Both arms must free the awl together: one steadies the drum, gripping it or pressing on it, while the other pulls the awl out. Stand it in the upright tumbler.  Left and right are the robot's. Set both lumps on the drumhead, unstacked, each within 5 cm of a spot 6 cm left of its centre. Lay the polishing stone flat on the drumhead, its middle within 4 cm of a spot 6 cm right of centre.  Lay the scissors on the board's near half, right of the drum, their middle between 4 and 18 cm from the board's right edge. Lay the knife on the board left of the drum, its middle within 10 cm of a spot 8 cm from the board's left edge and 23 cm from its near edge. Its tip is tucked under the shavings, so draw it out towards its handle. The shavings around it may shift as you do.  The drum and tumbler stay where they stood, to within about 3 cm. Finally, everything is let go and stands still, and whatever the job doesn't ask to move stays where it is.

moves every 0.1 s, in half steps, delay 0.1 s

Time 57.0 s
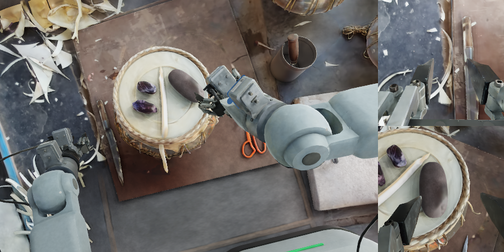C581 R512660296457574552567487573069e631600276 L412724274482581556595500531039e456629154

R563456467e558440506
R545466479
R523486487
R507494495e506486501
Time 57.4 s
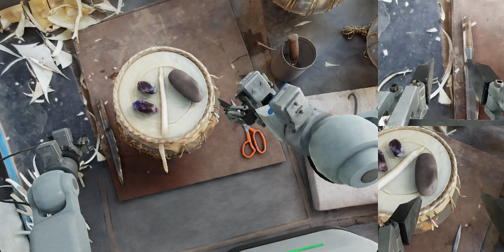C581 R523653291456573552566487574069e641592277 L412724274482581556595500531039e456629154

Re500488500
hold
hold
hold
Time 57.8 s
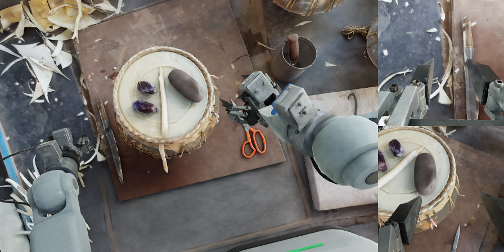C581 R524652291456573552566487574070e642591277 L412724274482581556595500531039e456629154

hold
hold
hold
hold
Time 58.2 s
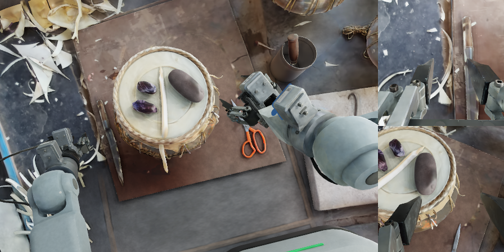C581 R524652291456573552566487574070e642591277 L412724274482581556595500531039e456629154

hold
hold
hold
hold
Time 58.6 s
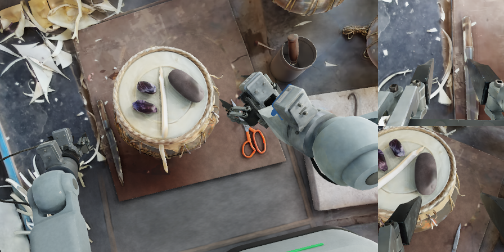C581 R524652291456573552566487574070e642591277 L412724274482581556595500531039e456629154

hold
hold
